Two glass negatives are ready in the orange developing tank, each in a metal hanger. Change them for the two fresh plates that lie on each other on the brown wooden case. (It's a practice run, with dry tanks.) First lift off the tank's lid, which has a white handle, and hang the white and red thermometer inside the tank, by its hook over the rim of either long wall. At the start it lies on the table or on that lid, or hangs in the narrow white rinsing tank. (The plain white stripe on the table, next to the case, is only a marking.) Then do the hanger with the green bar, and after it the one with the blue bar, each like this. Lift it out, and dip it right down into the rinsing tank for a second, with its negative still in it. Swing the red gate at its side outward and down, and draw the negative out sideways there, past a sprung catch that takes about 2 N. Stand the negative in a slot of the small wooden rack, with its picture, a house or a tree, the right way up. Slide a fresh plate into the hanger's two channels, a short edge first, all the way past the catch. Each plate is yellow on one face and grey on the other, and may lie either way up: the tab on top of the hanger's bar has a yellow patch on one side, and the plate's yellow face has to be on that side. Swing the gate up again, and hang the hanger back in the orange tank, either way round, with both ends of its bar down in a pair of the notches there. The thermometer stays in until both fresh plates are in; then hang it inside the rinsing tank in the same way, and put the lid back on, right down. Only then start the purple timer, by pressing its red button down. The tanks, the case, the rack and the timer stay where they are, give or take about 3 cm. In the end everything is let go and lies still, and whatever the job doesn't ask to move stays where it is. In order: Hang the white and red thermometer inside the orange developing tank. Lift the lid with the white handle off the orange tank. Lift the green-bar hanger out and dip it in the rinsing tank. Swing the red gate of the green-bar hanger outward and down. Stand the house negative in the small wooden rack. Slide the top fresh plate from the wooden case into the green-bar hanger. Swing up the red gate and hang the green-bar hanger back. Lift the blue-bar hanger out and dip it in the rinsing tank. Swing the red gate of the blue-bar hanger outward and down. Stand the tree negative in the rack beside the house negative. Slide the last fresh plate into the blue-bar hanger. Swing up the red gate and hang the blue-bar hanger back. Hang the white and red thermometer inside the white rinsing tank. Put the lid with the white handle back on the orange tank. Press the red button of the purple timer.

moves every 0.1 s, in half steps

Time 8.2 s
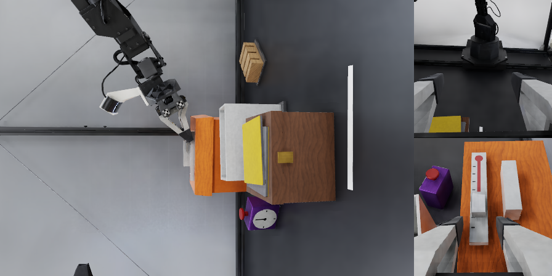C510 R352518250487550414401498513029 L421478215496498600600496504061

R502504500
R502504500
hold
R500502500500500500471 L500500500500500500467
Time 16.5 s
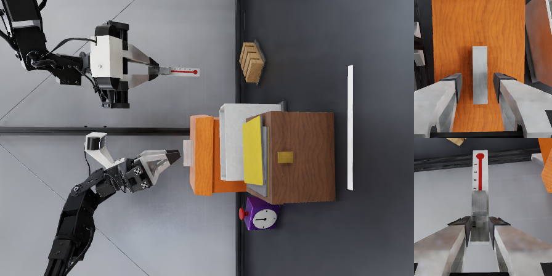C510 R353500284450586506489500401016 L344512243506590543599499487028

L504522502
L504522502
L504524504500500500500
L504528504
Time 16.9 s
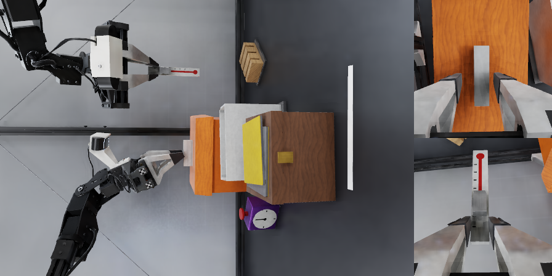C510 R353500284450586506489500401016 L343515243505590543599500488028

L504528504
L506522504
L506516504
L506516504
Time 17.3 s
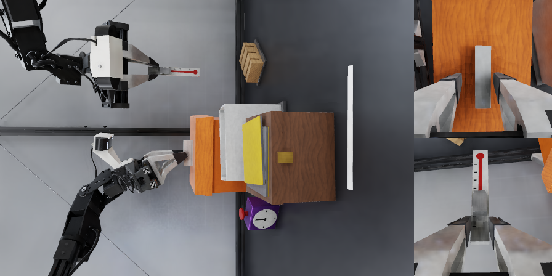C510 R353500284450586506489500401016 L343516243505590544599500488028

L506514504
L506514504
L506514504
L506514504
L506516504
L504512502
L502510502
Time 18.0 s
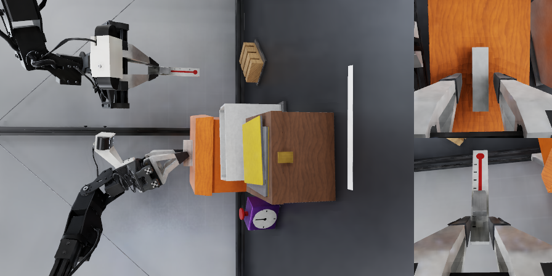C510 R353500284450586506489500401016 L344517243506590543599500488028

L502508500
L502504500
hold
hold
hold
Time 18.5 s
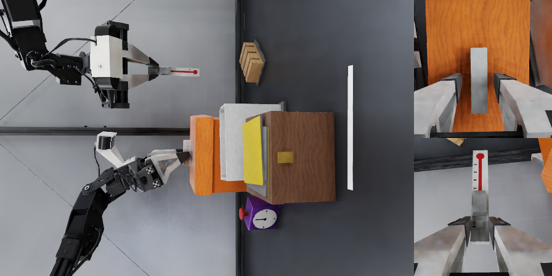C510 R353500284450586506489500401016 L344518243506590543599499488028

L498500500500500502472
L500500500500500502472
L500500500500500502485
L500498500500500500487
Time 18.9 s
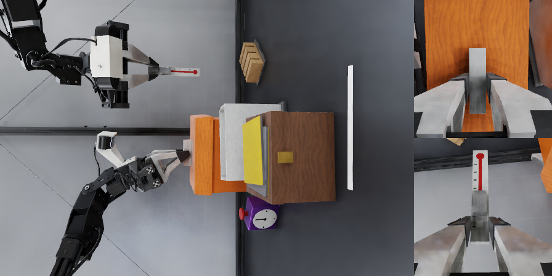C510 R353500284450586506489500401016 L344518244506590543599500487013

L498498498500500500487
L498500498500500500487
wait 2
L496486500
L492472505
L500430498
L509392489
L532410472502496502490
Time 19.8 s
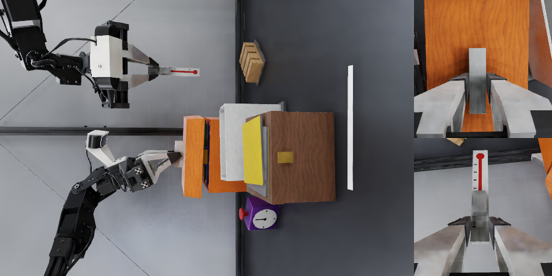C510 R353500284450586506489500401016 L346511242508591541599497487014

L551428456504494506490
L562456448504494506490
L547472461504496504490
L547476461504494504490
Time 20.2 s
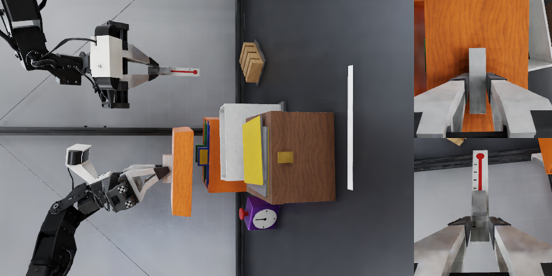C510 R353500284450586506489500401016 L355506235507591541599498488014

L551480454504494504490
L562480448504494504490
L547482461504496502490
L547486461504496502490
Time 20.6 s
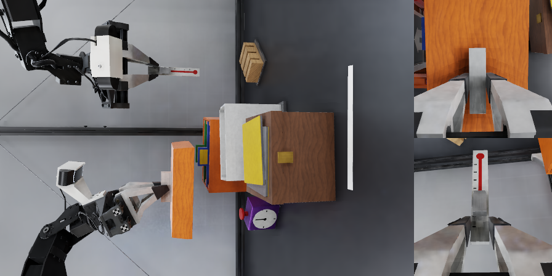C510 R353500284450586506489500401016 L364506228505591542600499490014

L551488454502494502490
L562488448502494502490
L546488463502496504490
L545492461502494502490
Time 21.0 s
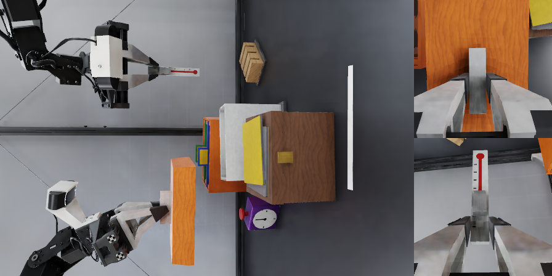C510 R353500284450586506489500401016 L373505220504591542600499492014

L551494454502494502490
L560494446502494502490
L545496461
L546498463
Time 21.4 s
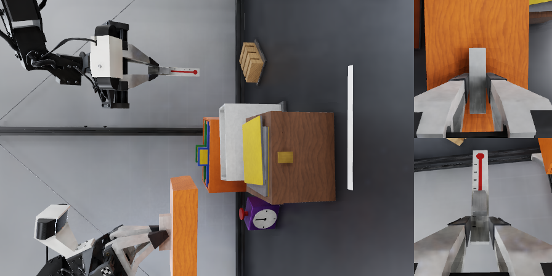C510 R353500284450586506489500401016 L383504212502590543600500494014

L549500456500494500490
L561500448500494500490
L543502461
L542516463500496500490
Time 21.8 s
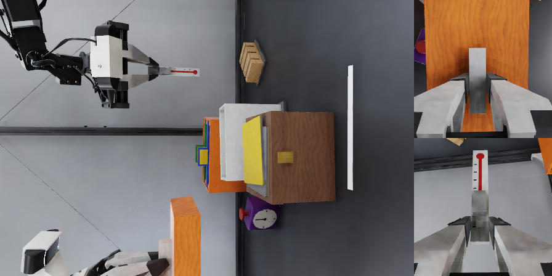C510 R353500284450586506489500401016 L392504205501590543600501496014

L543532461
L551542456500494500490
L534560470
L517576485
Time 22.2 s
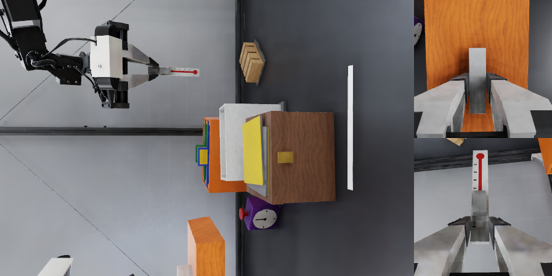C510 R353500284450586506489500401016 L399510199500590544600501498014

L504586494
L502564496
L500566498
L500576500
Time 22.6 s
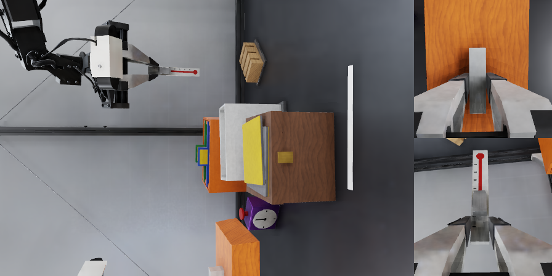C510 R353500284450586506489500401016 L400524198499590544600501499014

L498584500
L500568500
L500560498
L500556498
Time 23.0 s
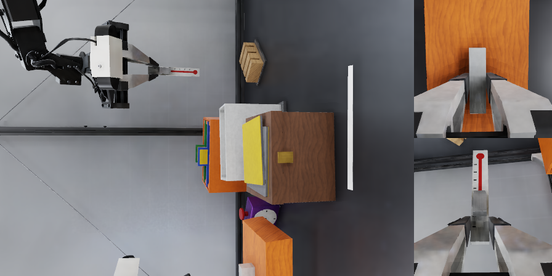C510 R353500284450586506489500401016 L400534198499590544600501499014

L500552498
L500544498
L500536498
L500532496
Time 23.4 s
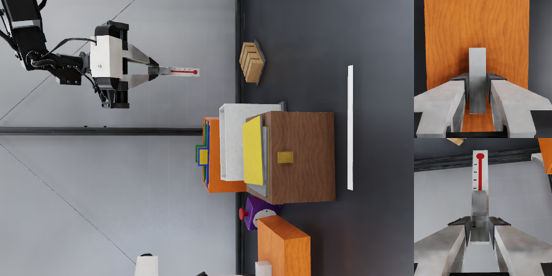C510 R353500284450586506489500401016 L400540198499589545600501499014

L500528496
L500526496
L502526496
L502528496
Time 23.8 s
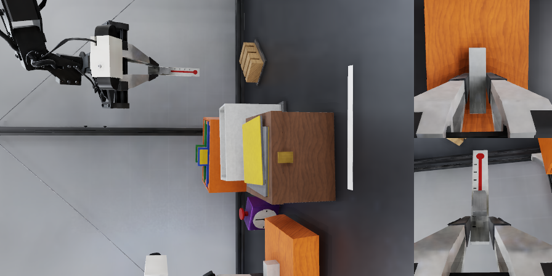C510 R353500284450586506489500401016 L400543198499589545600501499014

L502522494
L502514496
L502512494
L502512494
